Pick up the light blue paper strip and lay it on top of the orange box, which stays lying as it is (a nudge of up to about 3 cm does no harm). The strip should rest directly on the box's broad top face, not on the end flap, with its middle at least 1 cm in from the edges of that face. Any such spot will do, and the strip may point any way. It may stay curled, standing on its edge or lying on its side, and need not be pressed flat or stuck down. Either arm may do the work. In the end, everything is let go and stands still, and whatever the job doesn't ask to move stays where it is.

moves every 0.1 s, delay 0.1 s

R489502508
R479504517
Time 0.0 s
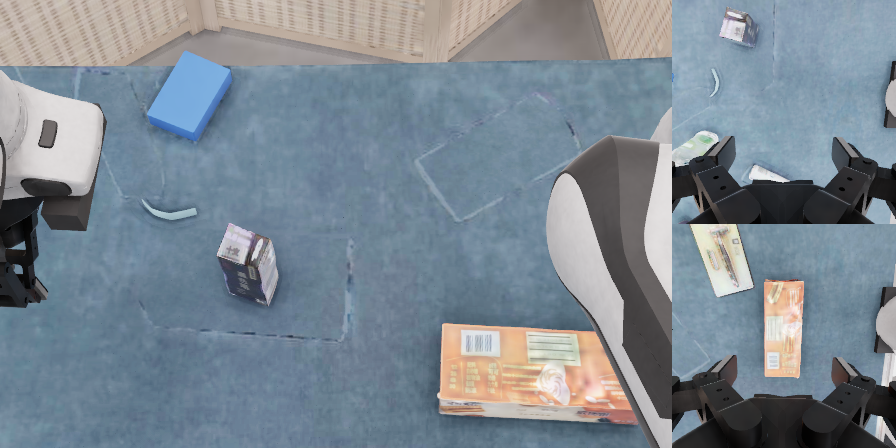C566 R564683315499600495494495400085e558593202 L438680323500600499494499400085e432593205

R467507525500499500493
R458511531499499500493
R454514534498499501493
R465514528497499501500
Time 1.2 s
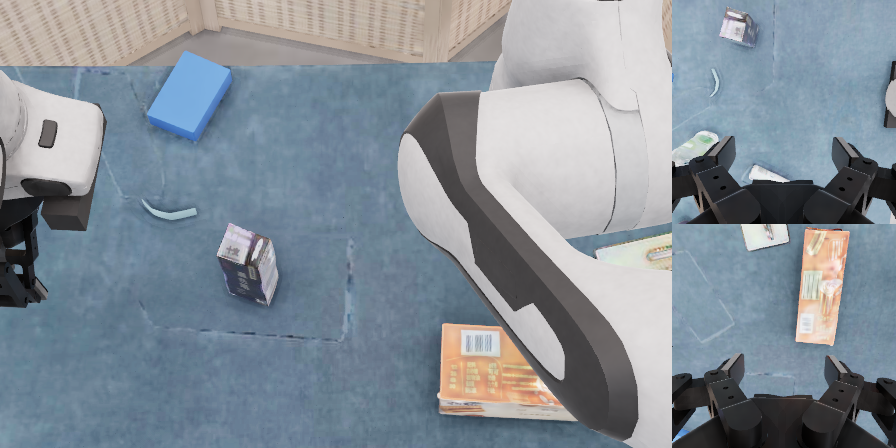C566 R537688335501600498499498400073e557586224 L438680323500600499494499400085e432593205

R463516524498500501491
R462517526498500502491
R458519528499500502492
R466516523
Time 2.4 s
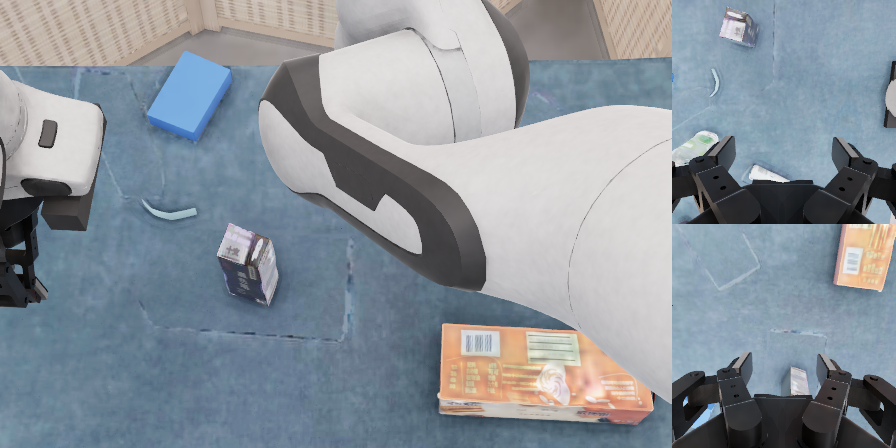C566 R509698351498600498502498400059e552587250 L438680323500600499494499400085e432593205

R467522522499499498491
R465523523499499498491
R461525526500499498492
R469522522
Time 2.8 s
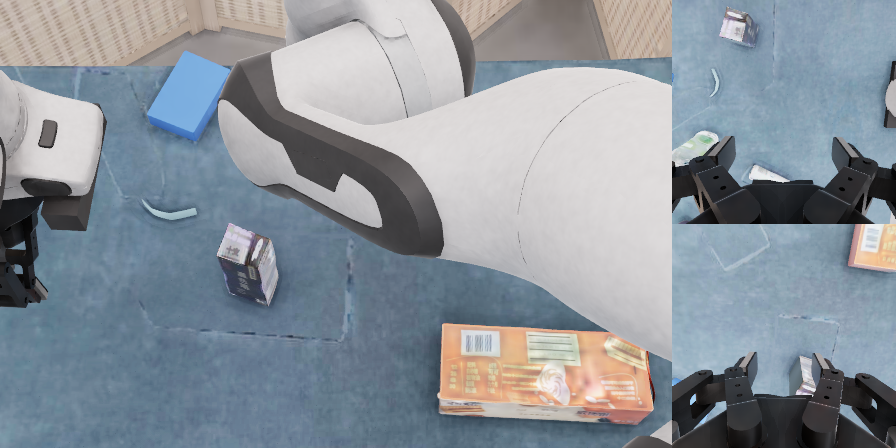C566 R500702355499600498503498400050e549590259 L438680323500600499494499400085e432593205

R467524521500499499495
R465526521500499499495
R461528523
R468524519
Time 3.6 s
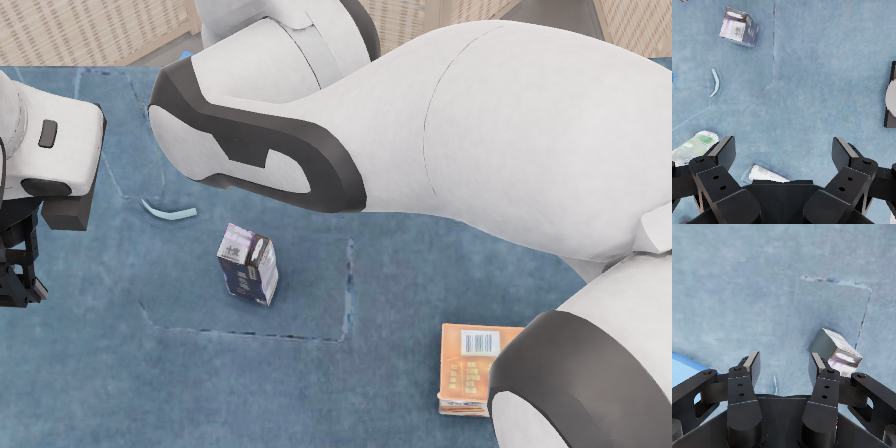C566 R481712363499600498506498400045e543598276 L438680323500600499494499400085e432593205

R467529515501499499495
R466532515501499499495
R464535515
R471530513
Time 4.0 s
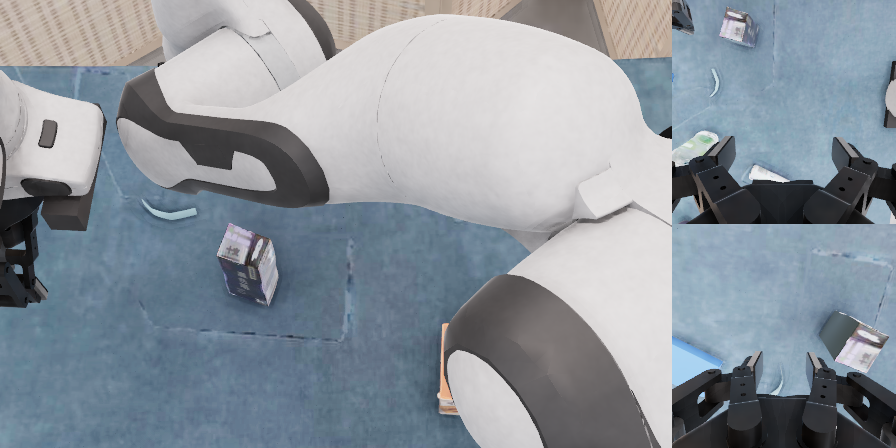C566 R471719366499600498507498400040e538603282 L438680323500600499494499400085e432593205

R470533511
R470536510501499498500
R469538509502499498500
R474533509
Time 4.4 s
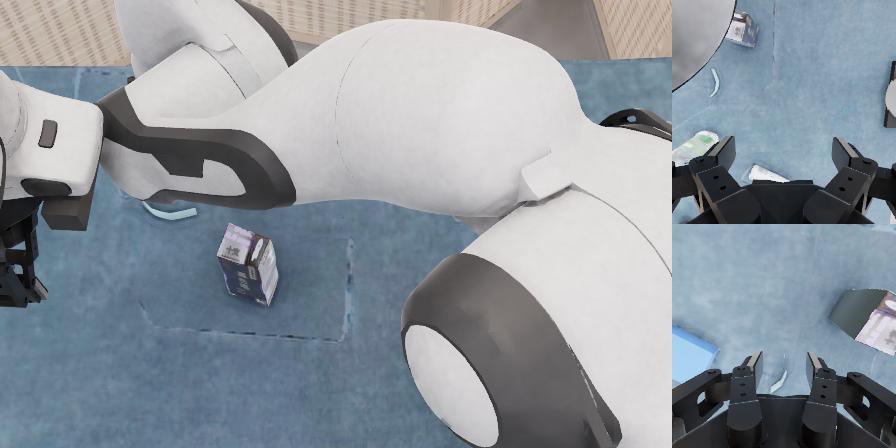C566 R463726367499600498508498400040e533609287 L438680323500600499494499400085e432593205

R478532506
R483529504502499498500
R487527503
R488524503
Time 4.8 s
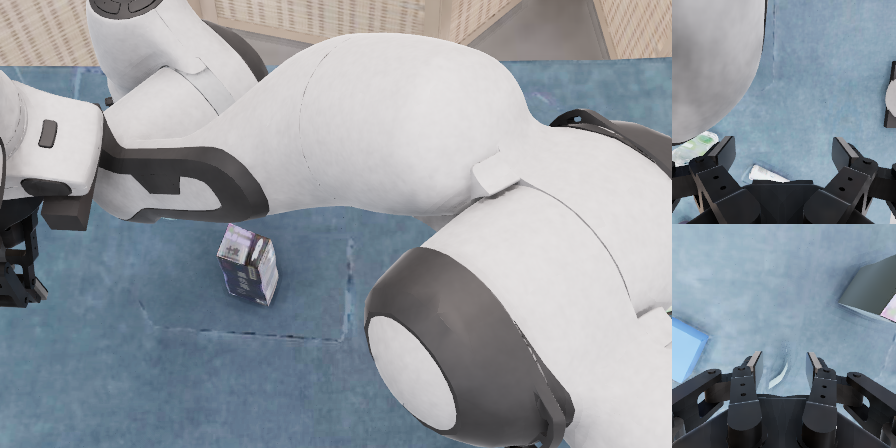C566 R457734366499600498509498400040e529615291 L438680323500600499494499400085e432593205

R490521503
R491519504
R492517504
R493517504
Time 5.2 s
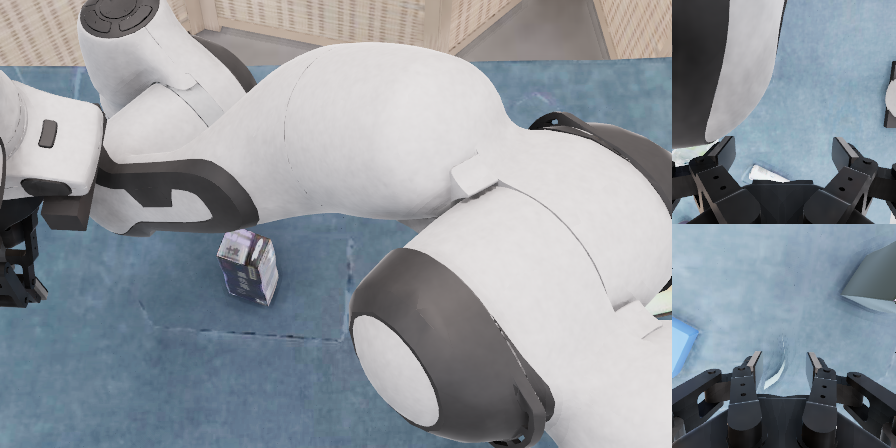C566 R454738365499600498510498400040e527617292 L438680323500600499494499400085e432593205

R493517504
R493517504502499499500
R494515505
R495512505
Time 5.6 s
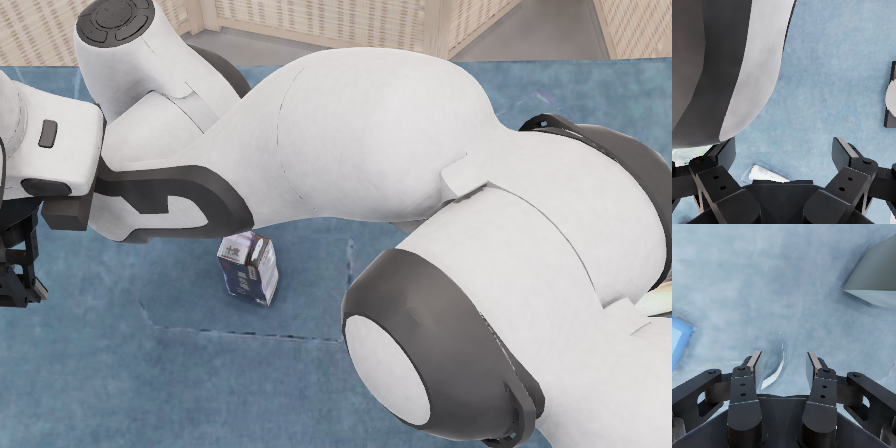C566 R453740364499600498510498401040e526618292 L438680323500600499494499400085e432593205

R496510506
R497509506
R497509506
R498509505
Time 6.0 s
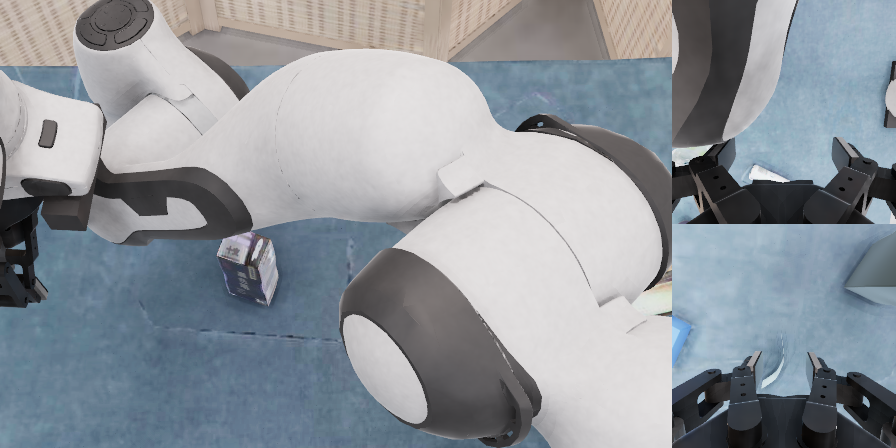C566 R452741365499600499510499401040e526619293 L438680323500600499494499400085e432593205

R497509504
R498507503
R498504502
hold
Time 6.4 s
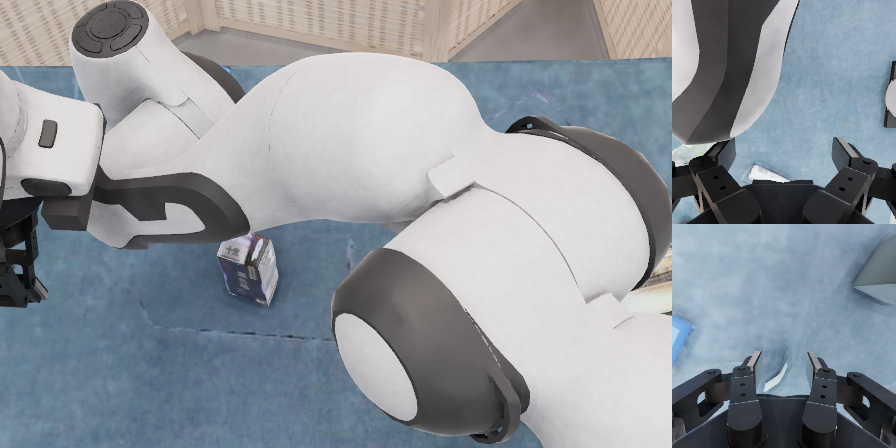C566 R452744365500600500511500401040e525621294 L438680323500600499494499400085e432593205

R501498501
R501497500
R502497499
R502498498
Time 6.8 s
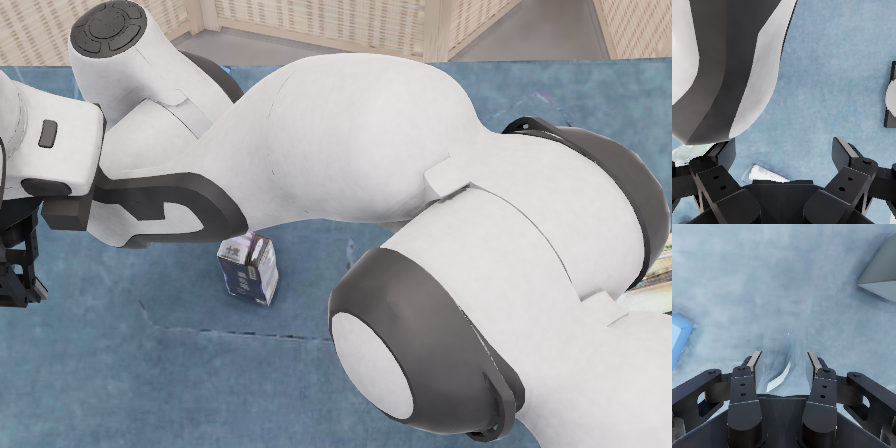C566 R451744366500600500510500401040e525621294 L438680323500600499494499400085e432593205

R502498498
R502498498
R502498498
R502498498
R502498498
R502498498
R502498498
R502498498
R502499498
R502499497
R502500497
R502500498
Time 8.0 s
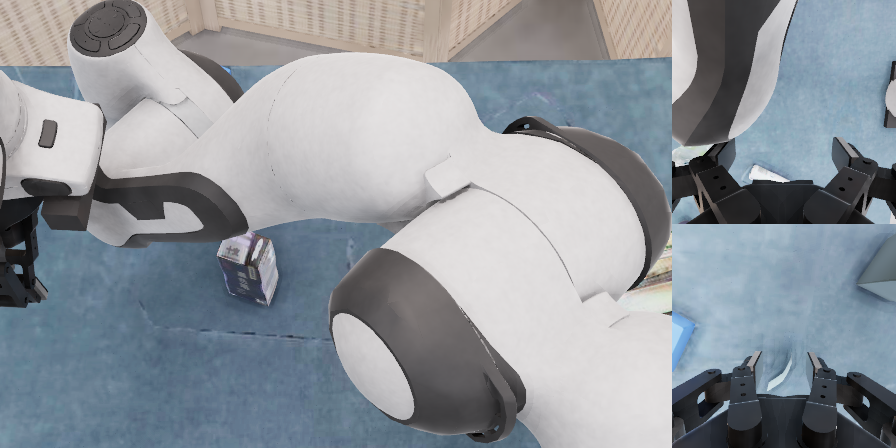C566 R451743366500600500511500401040e525621294 L438680323500600499494499400085e432593205

R501500498
R501505499500501500492
R500509499500501500492
R500512499500501500493
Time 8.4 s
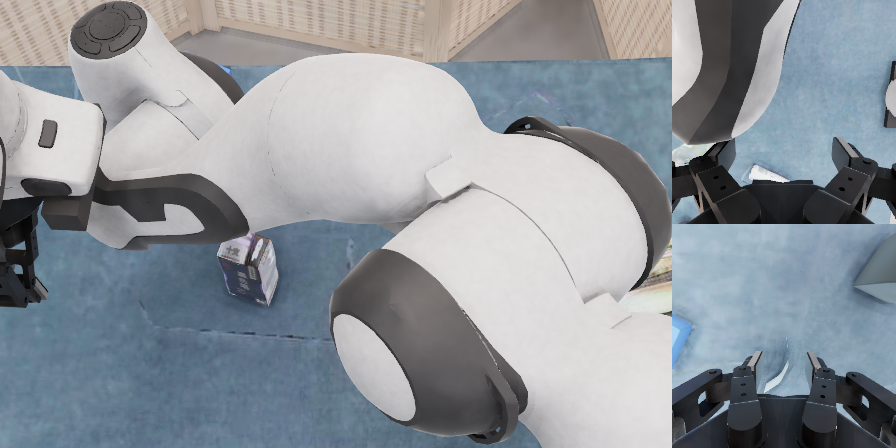C566 R452744365500600500510500401032e525621293 L438680323500600499494499400085e432593205

R499513500
R497514502
R495515503
R494517504
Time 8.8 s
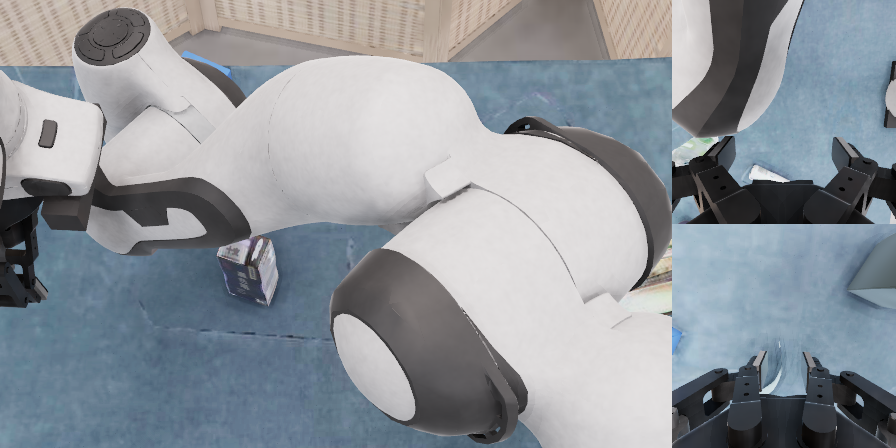C566 R453745364501600499509498400032e525621294 L438680323500600499494499400085e432593205

R493517504
R493515505
R493512505
R493510506
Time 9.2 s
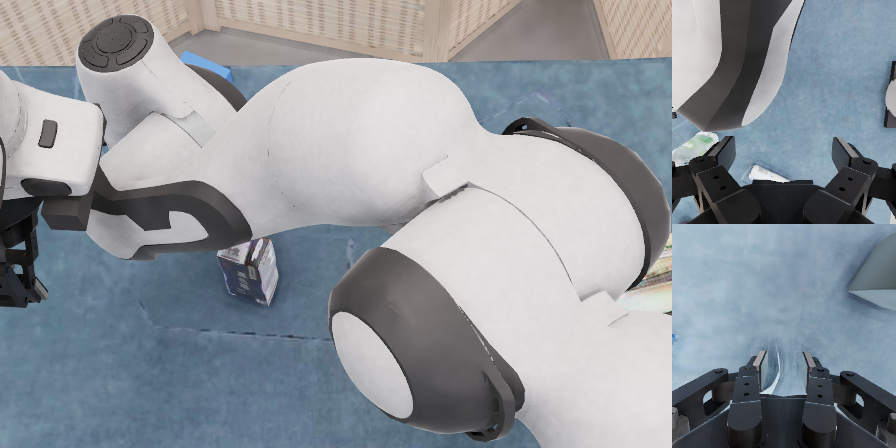C566 R453747363501600498509498400032e524622294 L438680323500600499494499400085e432593205

R492509506
R493508505
R494506505
R495503505
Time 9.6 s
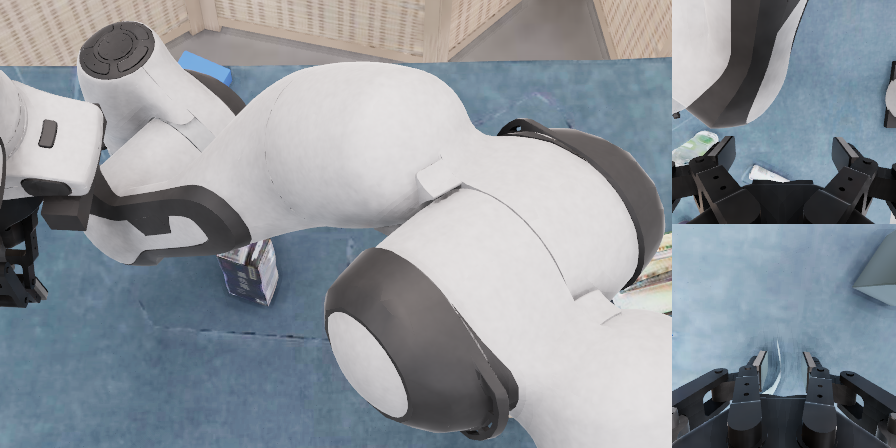C566 R453749364500600500510499400032e524622294 L438680323500600499494499400085e432593205

R497501505
R498499504
R500499502
hold
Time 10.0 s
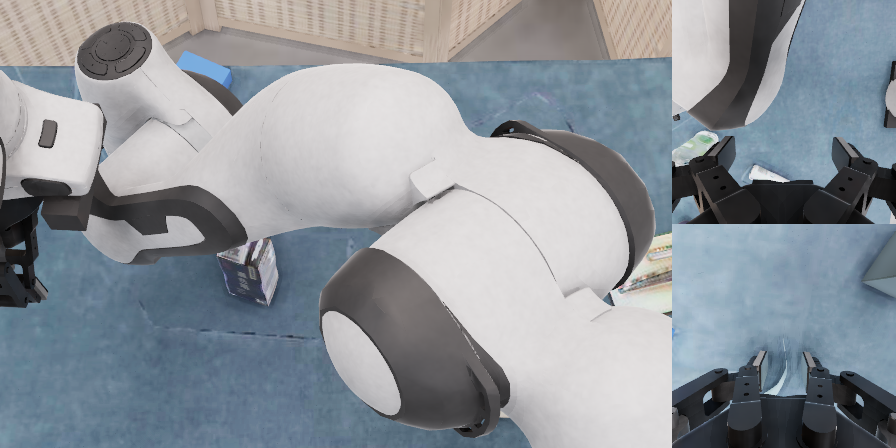C566 R451750365500600500509500400032e523624295 L438680323500600499494499400085e432593205

R501499499
R501499498
R501499498
R501499498
R501500498
R501499498
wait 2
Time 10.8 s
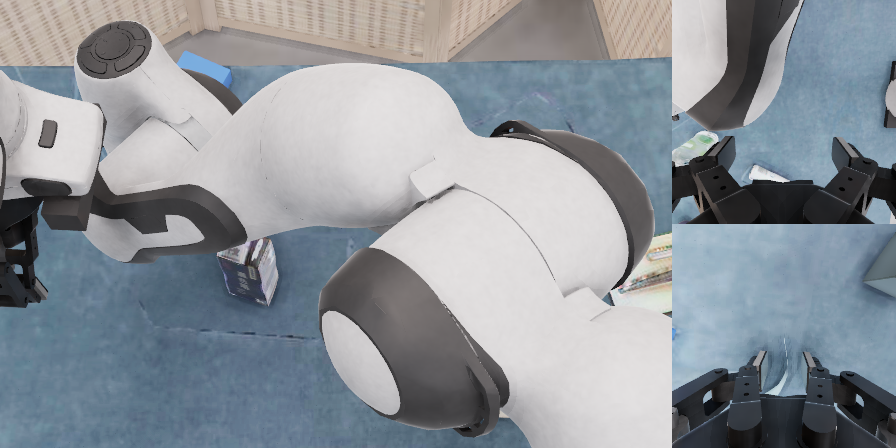C566 R451750365500600500509500400032e523624295 L438680323500600499494499400085e432593205

hold
hold
R500499500500500500468
R500498500500500500468
R500498500500500500470
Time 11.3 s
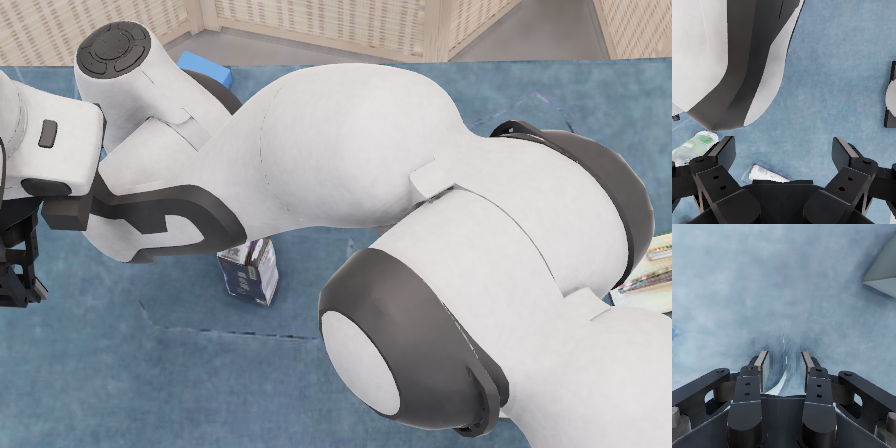C566 R451750365500600500509500400022e523624295 L438680323500600499494499400085e432593205

R500498500500500500486
R501498499
R501498499
R505486503
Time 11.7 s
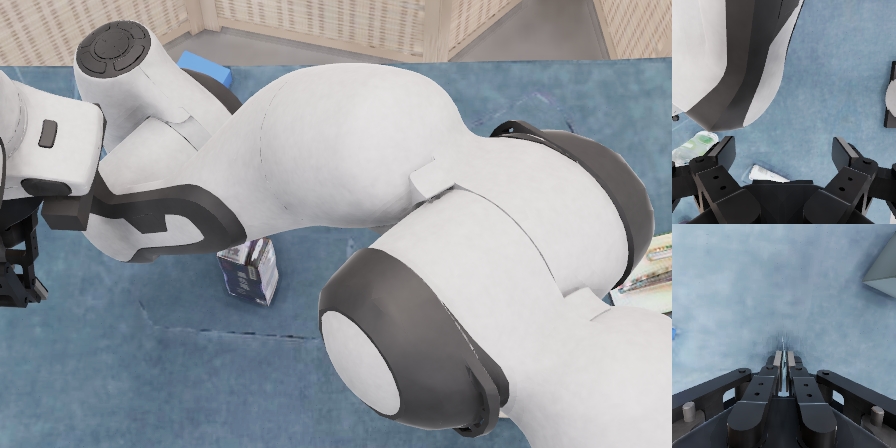C566 R451750365500600500509500400004e523624295 L438680323500600499494499400085e432593205

R510475506
R524458511
R537445514
R553444510
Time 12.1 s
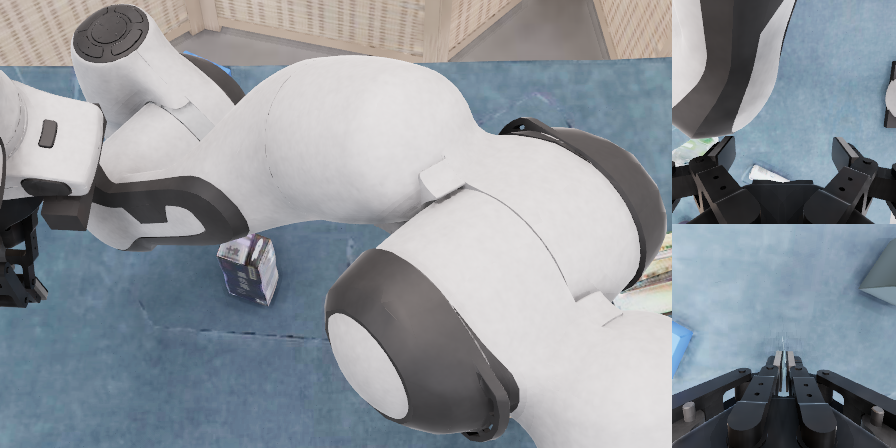C566 R454743368502600501509501400004e525621293 L438680323500600499494499400085e432593205

R565448502
R565463491497499503500
R560475482497499503500
R554484477497499503500
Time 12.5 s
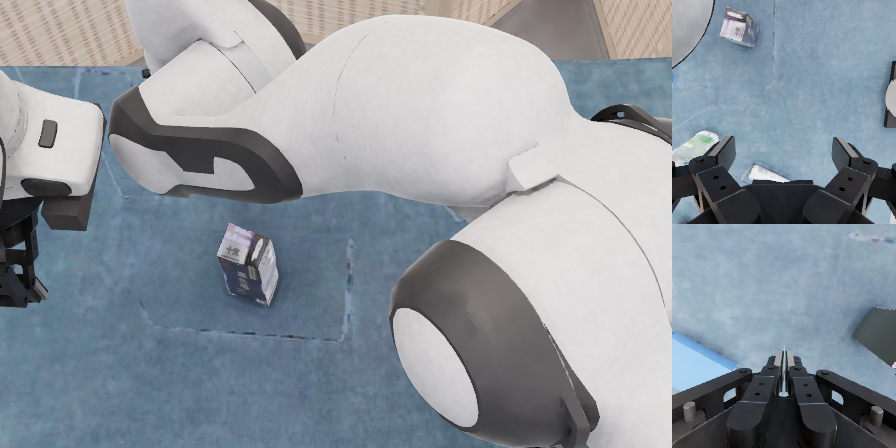C566 R470728374503600502508502400003e534611289 L438680323500600499494499400085e432593205

R536492478497499503498
R534494478498498504498
R535495478499498505498
R541494478499499505498
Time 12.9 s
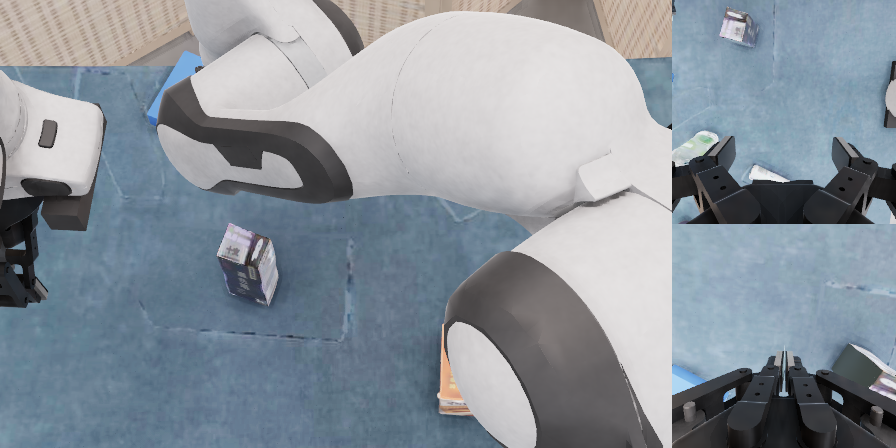C566 R484724370504600500509500400003e540604283 L438680323500600499494499400085e432593205

R534495481499499504498
R537494480500499504498
R537495478500499505498
R542496476500499505498
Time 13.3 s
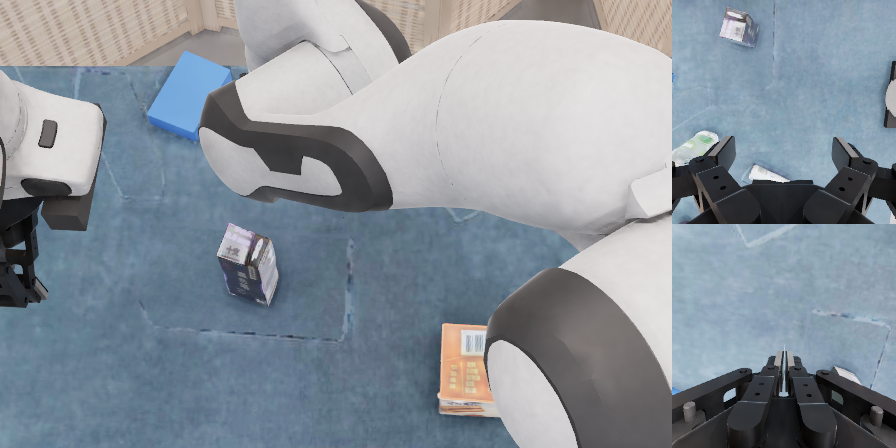C566 R494722367504600500509499400003e544599279 L438680323500600499494499400085e432593205

R535497478500500504498
R537497477501500504498
R538498476501500504498
R542498474501499504498
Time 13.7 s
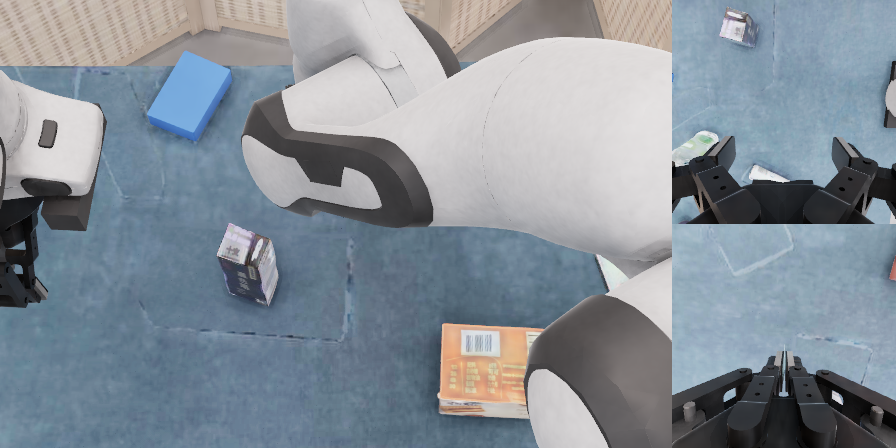C566 R506721361504600499509499400003e548595272 L438680323500600499494499400085e432593205

R535499477501499504498
R537499476501500504498
R537500474501500504498
R541501472501500504498
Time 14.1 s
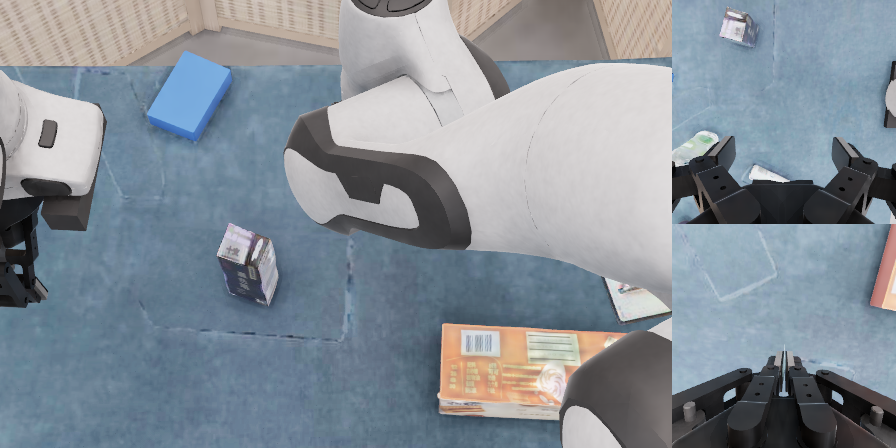C566 R516721357503600499509498400003e551592267 L438680323500600499494499400085e432593205

R534501476502500504498
R535501475502500504498
R536501473502500504498
R540502470502500503498
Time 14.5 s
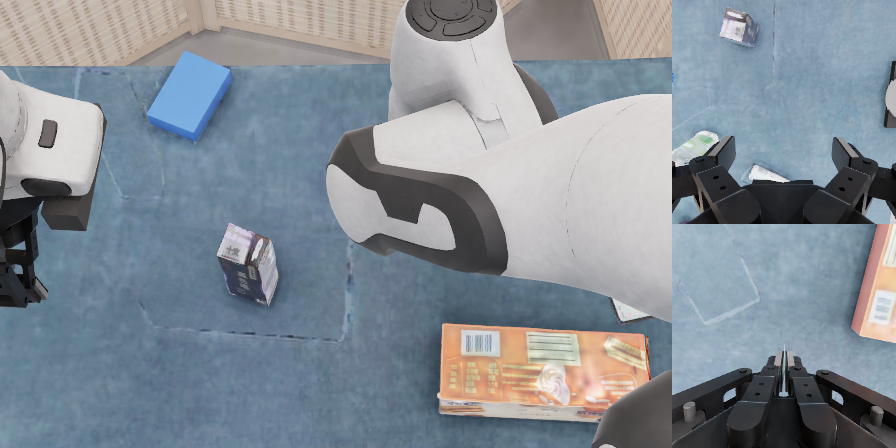C566 R526722351503600498509498400003e553590261 L438680323500600499494499400085e432593205

R533502475502500503498
R534502473502500503498
R534503471502500504498
R538505468502500504498
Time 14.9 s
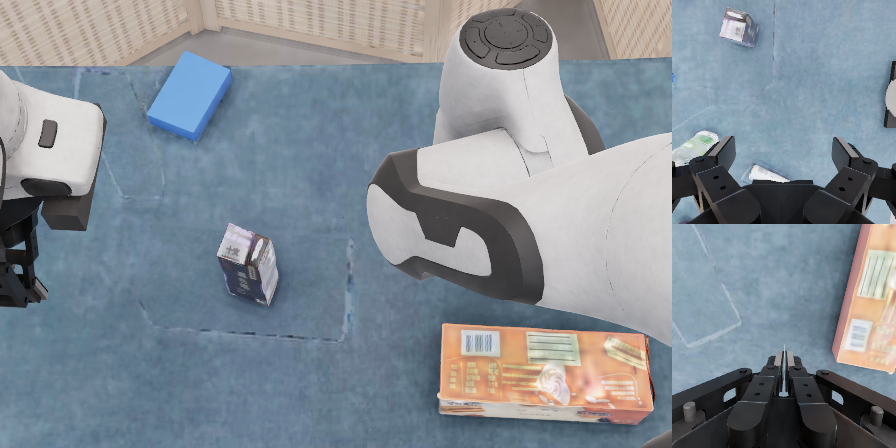C566 R536723345503600498510497400003e555588255 L438680323500600499494499400085e432593205

R531504473503500503498
R532505471503500503498
R532506468503500503498
R535508465503500503498
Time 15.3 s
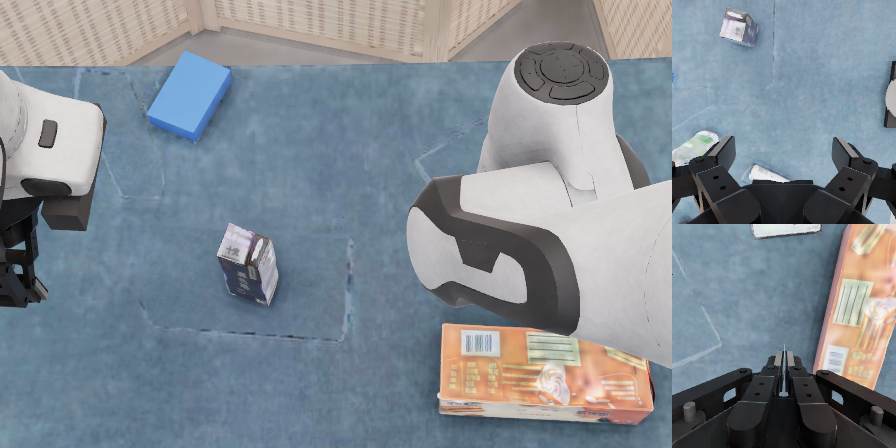C566 R546724337503600497510497401003e556587249 L438680323500600499494499400085e432593205

R529506471503500503498
R527508468503501503498
R526510466503501503498
R527512463503500503498
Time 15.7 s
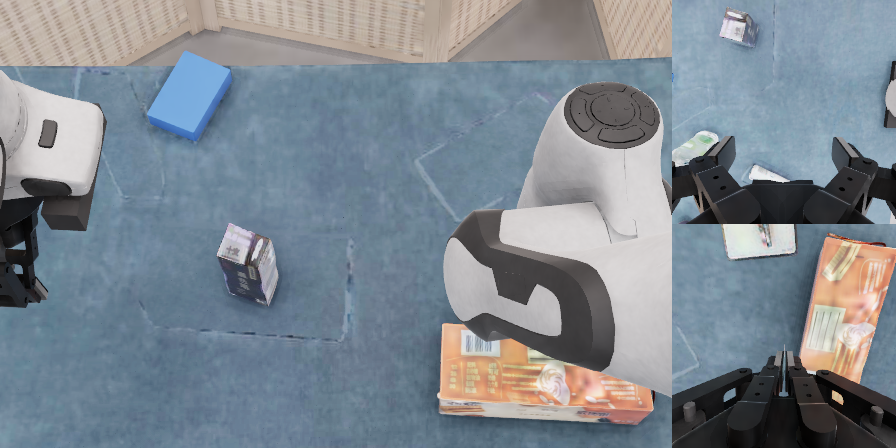C566 R554727330502600497510497401003e558586245 L438680323500600499494499400085e432593205

R523511468503500503498
R517512470503500503498
R510512474503501502498
R506512477503501502498
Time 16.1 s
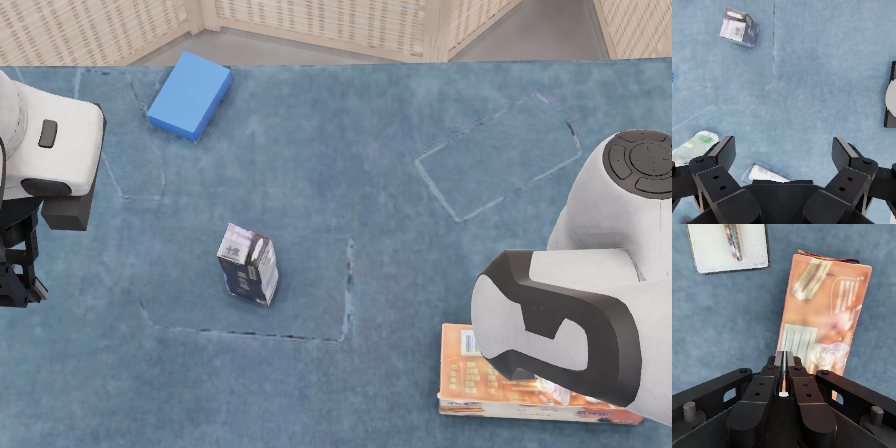C566 R560731322502600497510497401003e558586242 L438680323500600499494499400085e432593205

R504512479503500502498
R504510482503500502498
R505508485503500502498
R505507486503501502498
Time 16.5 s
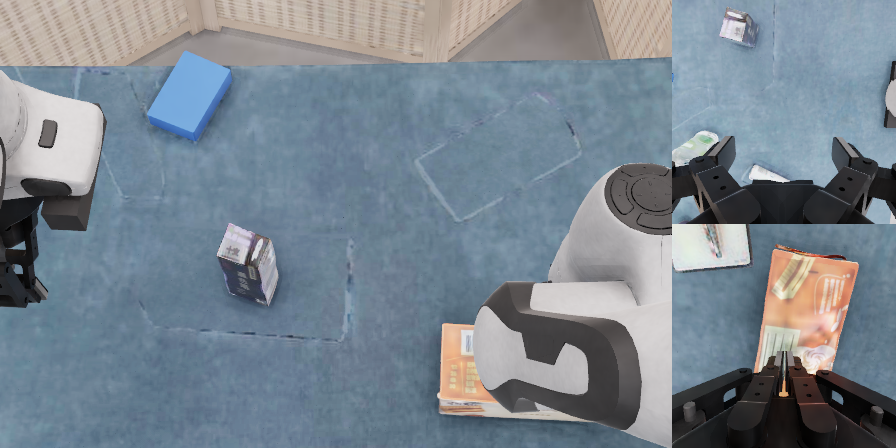C566 R560734317502600497510497401003e558586242 L438680323500600499494499400085e432593205

R505506487503501502498
R506506488503501502498
R506507488503501502498
R506505490503501502498
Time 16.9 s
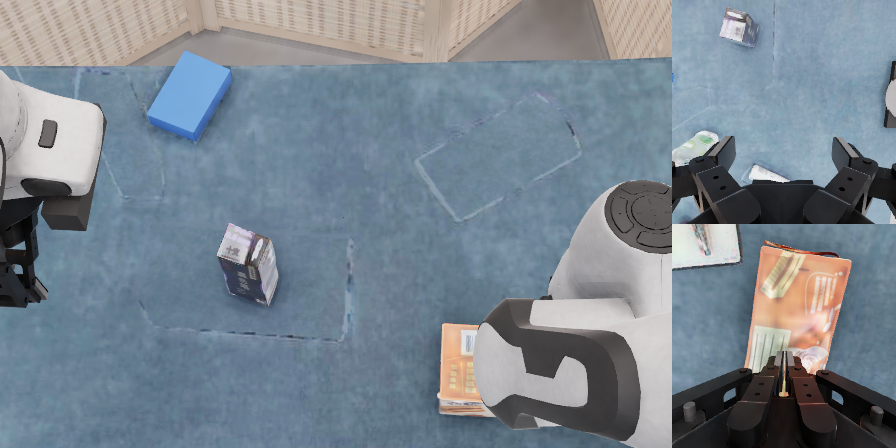C566 R560736314502600497510497401003e558586242 L438680323500600499494499400085e432593205

R505504492503500502498
R505502494503500502498
R505502495503501502498
R505501495502501502498
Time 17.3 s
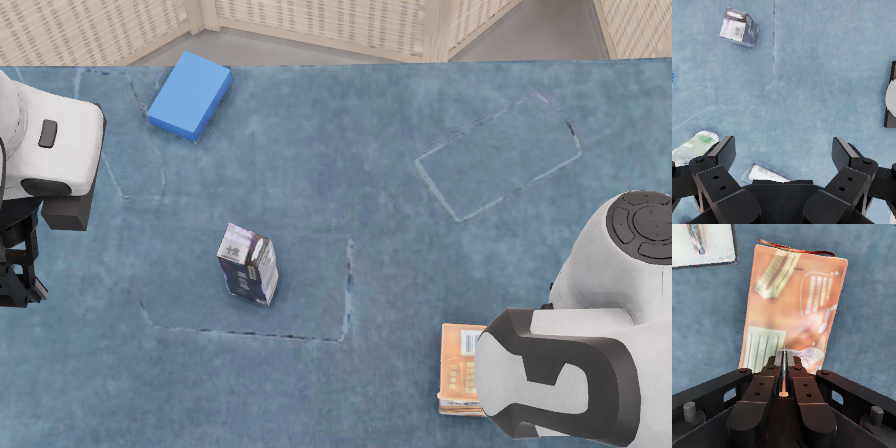C566 R560736313501600498510498401003e559586242 L438680323500600499494499400085e432593205

R505501495
R505501495
R504500497
R502499498
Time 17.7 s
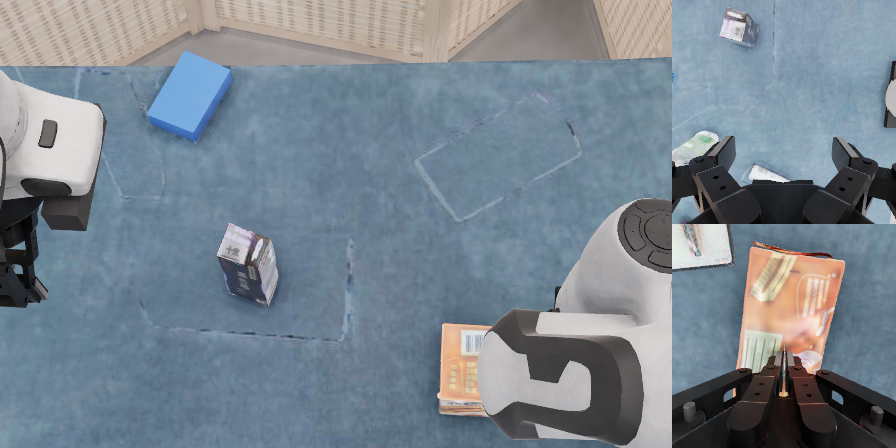C566 R562737312500600499509499400003e559586241 L438680323500600499494499400085e432593205

hold
R499498501
R499499501
hold
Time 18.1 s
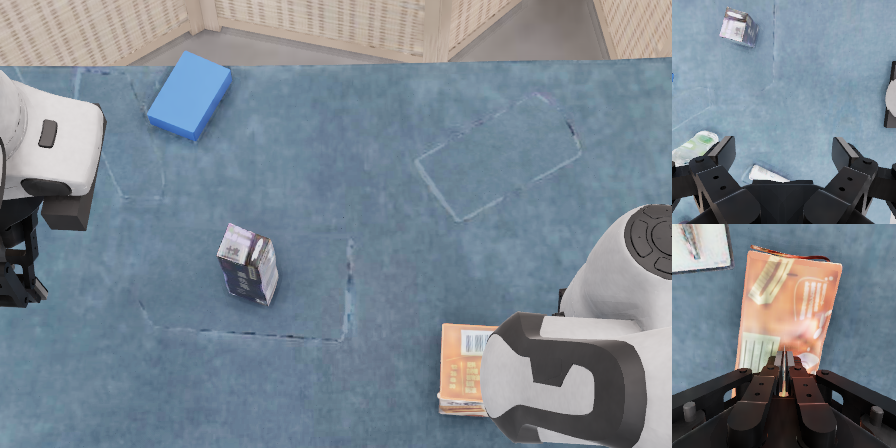C566 R562737312500600500509500400003e559585241 L438680323500600499494499400085e432593205

hold
hold
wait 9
R499501500500500500518
R499501500500500500518
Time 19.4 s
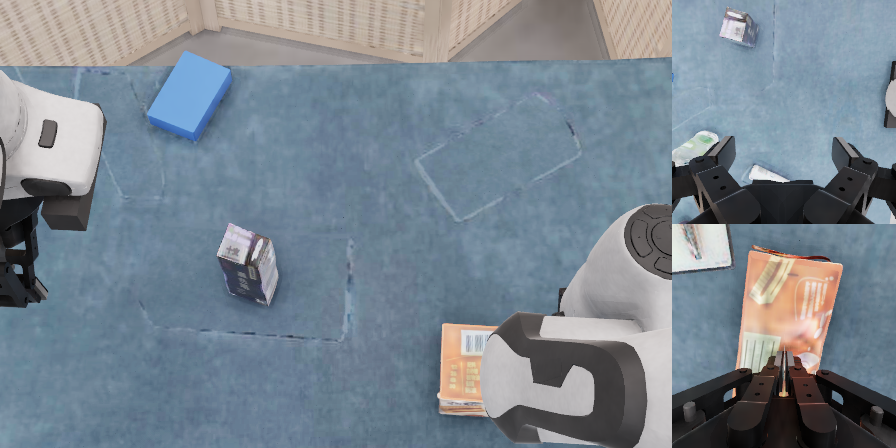C566 R562737312500600500510500400003e559585240 L438680323500600499494499400085e432593205

R499501500500500500537
R499501500500500500524
R499499500500500500520
R500496500500500500507
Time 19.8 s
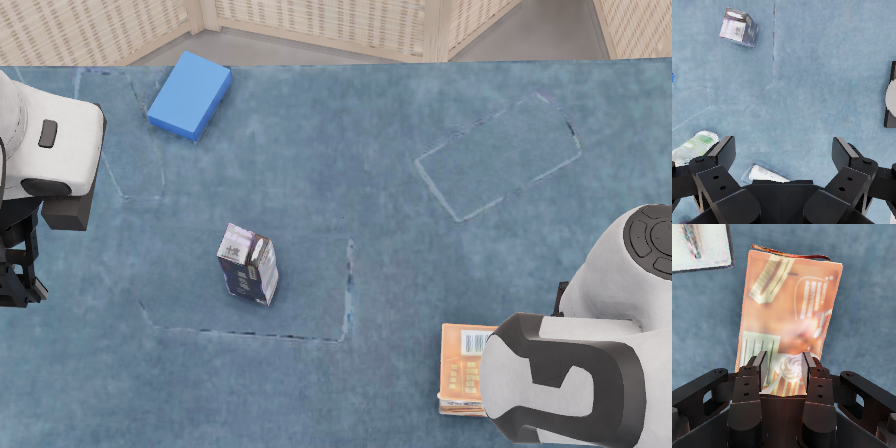C566 R562737312500600500510500400036e559585240 L438680323500600499494499400085e432593205

R500486500
R500475501
R500458502
R500443504
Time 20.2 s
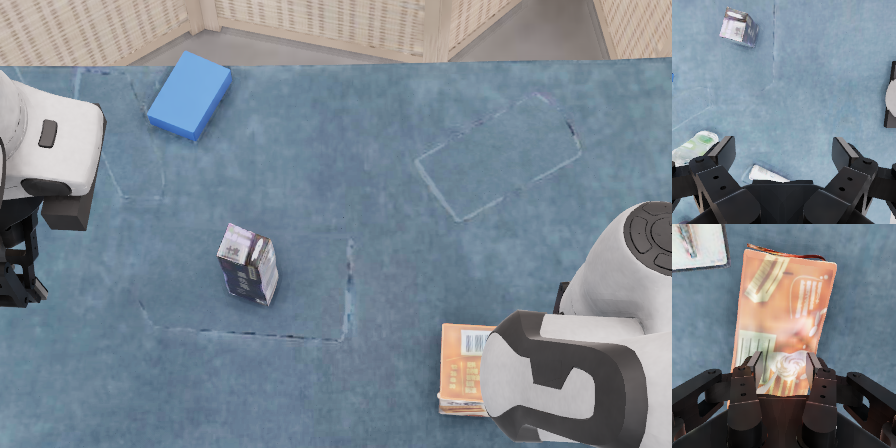C566 R562735311500600498510498401040e558586237 L438680323500600499494499400085e432593205

R500435505503500500500
R500434504504500500500
R500451502504500500500
R500470500503500500500
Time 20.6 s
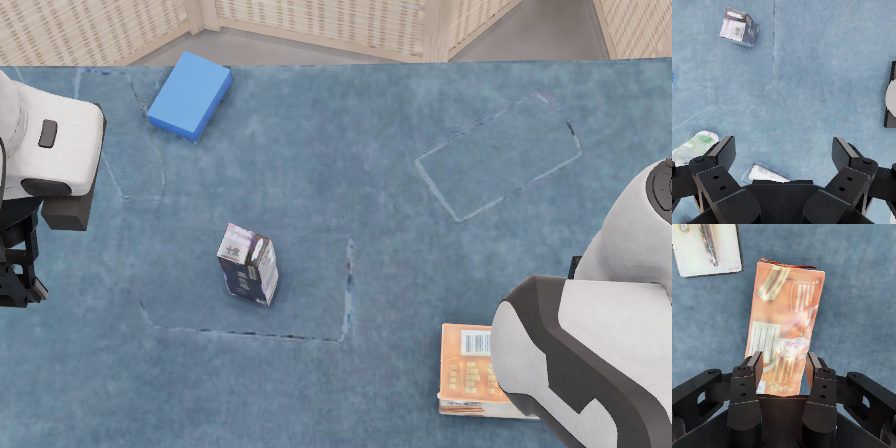C566 R562718312500600499510499400040e557587218 L438680323500600499494499400085e432593205

R500487499
R500496499
hold
hold
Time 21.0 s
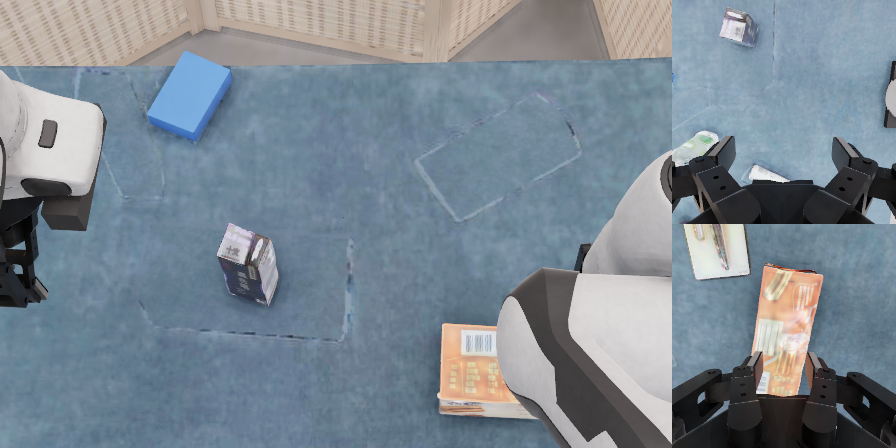C566 R562714312500600500510500400040e557589212 L438680323500600499494499400085e432593205

hold
hold
hold
hold
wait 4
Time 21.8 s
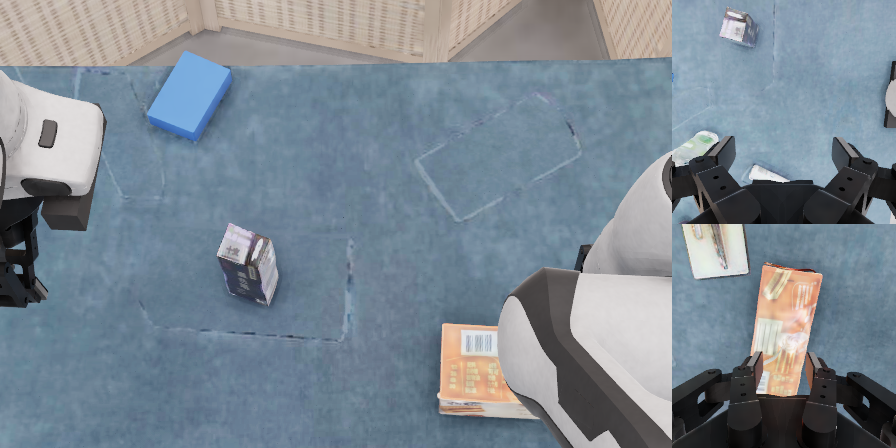C566 R561714312499600500510500400040e557589212 L438680323500600499494499400085e432593205

hold
hold
hold
hold
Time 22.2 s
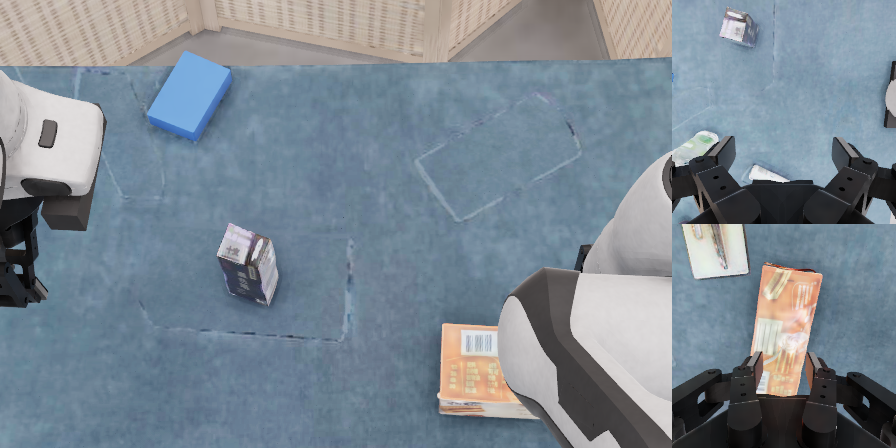C566 R561714312499600500510500400040e557589212 L438680323500600499494499400085e432593205

done
